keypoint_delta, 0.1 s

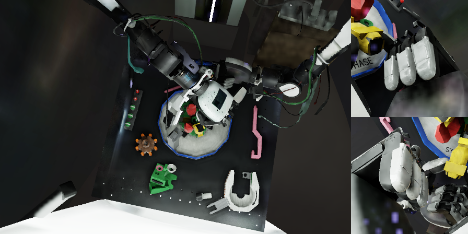R 87 1072 306, 1 98 17, -82 -9 57, 90, tips 13 131 73, 16 14 81, 16 74 8, 35 72 0, 52 73 -14. L 116 1120 351, -60 57 -56, -72 -8 69, 27, tips 33 -95 68, 30 -40 70, 21 -72 11, 36 -69 -3, 50 -67 -14. Camera 1182, 0 97 25, 100 0 0

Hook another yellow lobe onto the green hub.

R500500500504500497496499503t500500500i500501500 L500502501516499481477496518t500500500
